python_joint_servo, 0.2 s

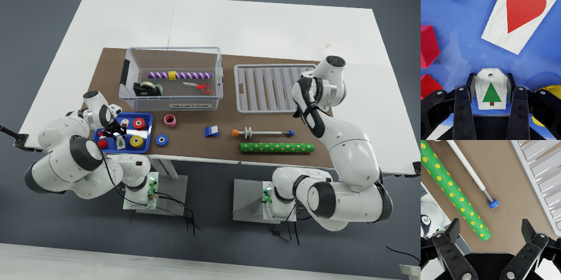R joints -1 -39 -1 -142 0 105 -64, 352 -414 248, -1 1 -100, 89 -45 -1, 88. L joints 1 -30 29 -167 19 127 -3, 224 552 15, -21 -7 -98, 32 -95 0, 45. Camera -240 -4 1171, 39 2 -92, 7 -100 1
right.servo_j([-0.023, -0.679, -0.022, -2.486, 0.001, 1.829, -1.116])
right.gripper.move(0.088)
left.servo_j([0.015, -0.519, 0.503, -2.911, 0.331, 2.217, -0.053])
left.gripper.move(0.045)

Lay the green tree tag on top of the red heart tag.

left.servo_j([0.024, -0.535, 0.500, -2.921, 0.334, 2.218, -0.052])
left.gripper.move(0.005)
